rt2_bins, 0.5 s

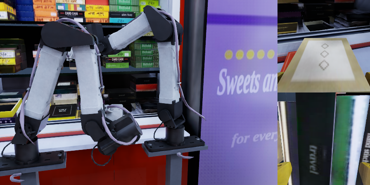R 425 32 304, 97 17 -16, 15 3 99, 83. L 101 -51 57, 94 -31 -10, -31 -95 1, 94. Camera -688 83 354, 95 -26 -20, -26 -97 0

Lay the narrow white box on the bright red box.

0 108 126 131 128 128 126 27 115 134 129 129 128 113 0
